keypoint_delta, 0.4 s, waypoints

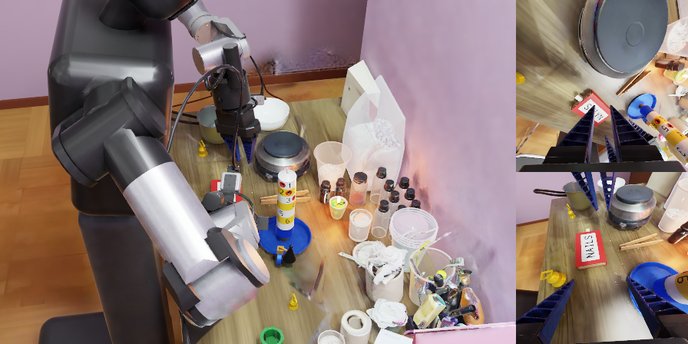R -56 1061 1007, 2 63 78, 100 4 -6, 97. L -34 1019 1170, 19 97 -15, 83 -24 -51, 30. Camera 1110, 0 67 74, 100 0 0

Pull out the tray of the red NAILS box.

R494515521484495497494490515 L486523474475515569469496534
